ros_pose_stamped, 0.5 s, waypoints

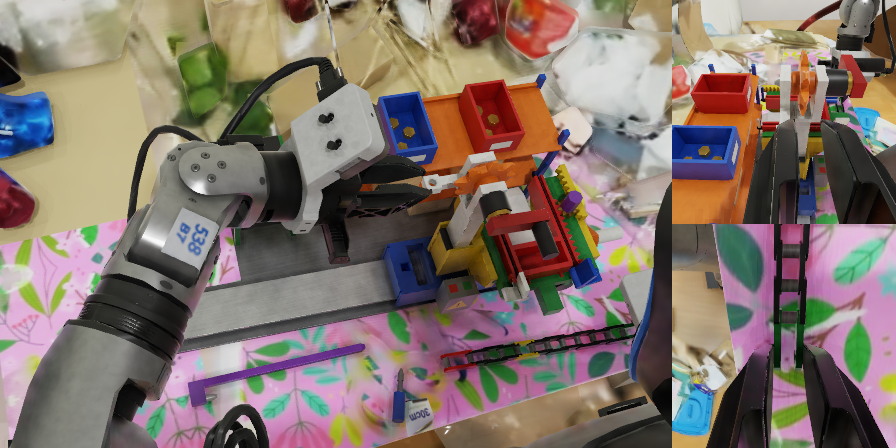R 155 -240 14, 4 27 -96, 100 -7 2, 15. L 269 6 211, -4 -96 -28, -100 4 0, 14. Camera 20 194 715, 40 -21 -89, -28 -95 10
right_pose: {position: {x: 0.1551, y: -0.2397, z: 0.0136}, orientation: {x: -0.724, y: -0.677, z: -0.105, w: 0.085}}
right_gripper: {position: 0.0152}
left_pose: {position: {x: 0.2686, y: 0.0059, z: 0.2106}, orientation: {x: 0.554, y: -0.579, z: 0.416, w: 0.431}}
left_gripper: {position: 0.0142}

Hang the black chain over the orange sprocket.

right_pose: {position: {x: 0.1428, y: -0.2360, z: 0.0137}, orientation: {x: -0.719, y: -0.682, z: -0.101, w: 0.086}}
right_gripper: {position: 0.0032}
left_pose: {position: {x: 0.2685, y: 0.0060, z: 0.2103}, orientation: {x: 0.555, y: -0.578, z: 0.416, w: 0.431}}
left_gripper: {position: 0.0141}
